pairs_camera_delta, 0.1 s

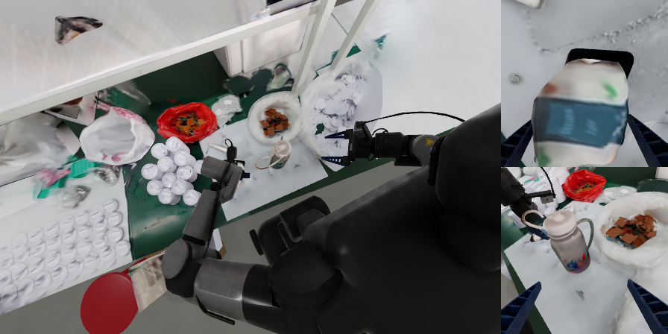R 306 -78 697, -84 -4 54, 33 -83 45, 101. L -83 39 827, 1 6 100, 100 2 -1, 101. Camera 839, 0 -23 -97

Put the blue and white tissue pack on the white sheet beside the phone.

R: position x=+0 y=+0 z=+0 | L: position x=-1 y=+0 z=+0 rotation rx=+0.5 ry=+0.0 rz=+0.0 grip=-6
